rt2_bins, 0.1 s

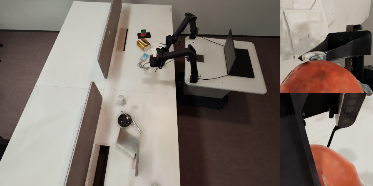R 360 192 164, 39 90 -17, 88 -42 -23, 72. L 359 189 171, 2 -87 -50, 3 -50 87, 73. Camera 421 1155 1258, 6 -45 -89, -99 -14 0

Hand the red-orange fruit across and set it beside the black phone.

0 128 128 128 128 128 128 162 128 128 128 129 129 128 0
